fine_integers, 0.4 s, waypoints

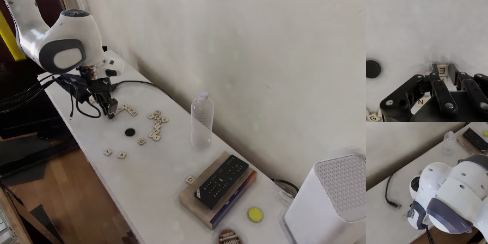R 436 37 14, 0 0 -100, -1 100 0, 25. Camera 177 -588 575, 51 50 -70, 69 -73 -3
43643,3726,1379,-87,31378,-9,2489

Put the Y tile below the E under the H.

43462,3571,3889,121,31476,-40,3345
